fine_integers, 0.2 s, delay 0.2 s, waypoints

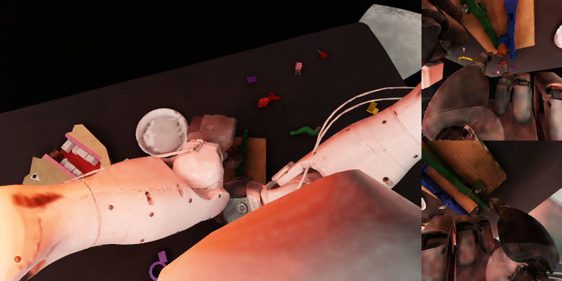R 287 -38 51, 26 -5 -96, -47 -88 -8, 10, tips -47 -84 193, -46 -102 194, -28 -77 96, -8 -81 89, 9 -88 81. L 409 -79 117, 4 -26 -96, 99 -13 8, 30, tips -53 73 195, -51 112 195, -29 79 95, -10 81 92, 9 87 82. Camera 186 62 801, 34 -14 -93, -37 -93 0
28659,-3772,5090,-29993,7673,-4181,1035,-4688,-8373,19262,-4585,-10209,19394,-2808,-7668,9627,-799,-8121,8945,946,-8848,8069,40898,-7896,11694,21882,19075,-2080,3015,-5343,7304,19522,-5140,11201,19519,-2874,7874,9532,-970,8081,9161,876,8748,8155

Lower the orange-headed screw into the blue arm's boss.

28678,-3792,5096,-29991,7616,-4228,0,-4699,-8353,19273,-4585,-10212,19395,-2805,-7664,9631,-798,-8120,8946,946,-8848,8069,40957,-7938,11018,21907,19026,-2031,3179,-5289,7415,19488,-5103,11107,19488,-2875,7875,9530,-970,8081,9161,876,8748,8155
